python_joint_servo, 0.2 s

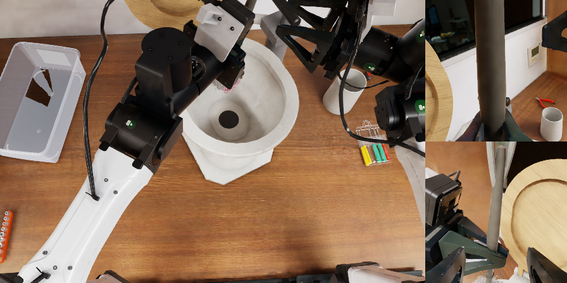R joints 4 81 86 4 -60 9, 367 -78 505, 43 90 8, 90 -43 -2, 50. L joints -31 84 91 -10 10 10, 397 -19 460, 75 -66 -8, -66 -74 -14, 12. Camera 21 54 901, 38 -3 -92, -5 -100 1
right.servo_j([0.069, 1.410, 1.510, 0.070, -1.055, 0.156])
right.gripper.move(0.050)
left.servo_j([-0.546, 1.464, 1.592, -0.176, 0.179, 0.169])
left.gripper.move(0.012)

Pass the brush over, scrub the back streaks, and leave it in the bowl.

right.servo_j([0.126, 1.504, 1.592, 0.101, -1.054, 0.217])
right.gripper.move(0.046)
left.gripper.move(0.000)
